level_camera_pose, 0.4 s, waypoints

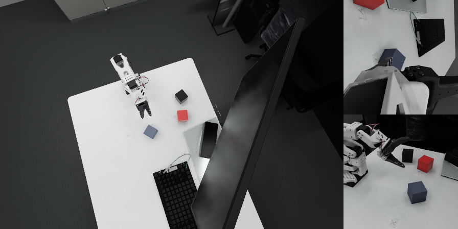R -98 759 158, 40 62 -68, 3 -75 -66, 107. Camera 871, 0 98 21, 100 0 0
R475690289540562432503425434107

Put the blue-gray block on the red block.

R476691285532575442491442419097
